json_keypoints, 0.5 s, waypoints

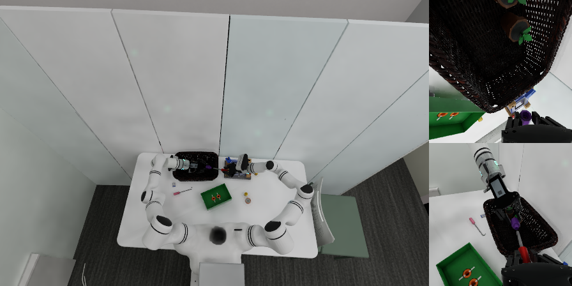R 414 -42 189, 19 74 -65, 97 -25 0, 17. L 442 78 163, 20 -79 -58, 85 -15 50, 20. Camera -141 22 1462, 50 1 -86, 3 -100 1
{"right": {"points": [390.7, -130.3, 266.3, 396.0, -37.2, 188.5, 431.5, -46.5, 188.5]}, "left": {"points": [418.3, 172.3, 233.5, 459.6, 74.9, 173.4, 425.0, 81.0, 153.3]}}

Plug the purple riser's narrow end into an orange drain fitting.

{"right": {"points": [390.4, -130.2, 265.9, 404.0, -39.2, 188.3, 423.4, -44.3, 188.3]}, "left": {"points": [419.7, 169.9, 234.5, 452.3, 73.3, 170.5, 435.1, 76.1, 160.7]}}
